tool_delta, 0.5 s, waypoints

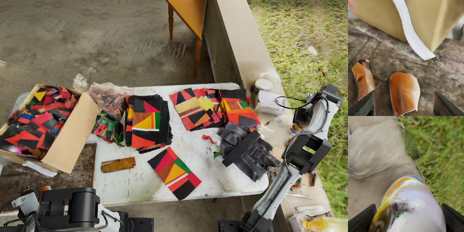R 586 875 549, 12 97 20, 93 -4 -36, 60. L -514 890 227, -36 44 82, 91 -1 41, 54. Camera 970, 0 83 56, 100 0 0

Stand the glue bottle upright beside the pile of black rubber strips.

R506498468498506500493 L500500500500500500501
